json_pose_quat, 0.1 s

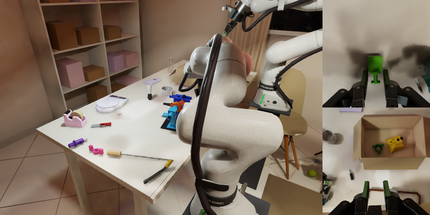R 348 -537 406, 50 -2 -87, -2 -100 1, 24. L 336 -223 14, -4 -6 -100, -96 28 2, 27. Camera -104 936 642, 49 -73 -48, -83 -55 -1
{"right": {"position": [0.348, -0.537, 0.406], "rotation": [0.007, 0.966, -0.008, 0.258], "gripper": 0.024}, "left": {"position": [0.336, -0.223, 0.014], "rotation": [0.033, 0.600, -0.799, 0.012], "gripper": 0.027}}

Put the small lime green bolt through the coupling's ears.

{"right": {"position": [0.349, -0.537, 0.406], "rotation": [0.006, 0.966, -0.007, 0.258]}, "left": {"rotation": [0.033, 0.598, -0.800, 0.011], "gripper": 0.000}}
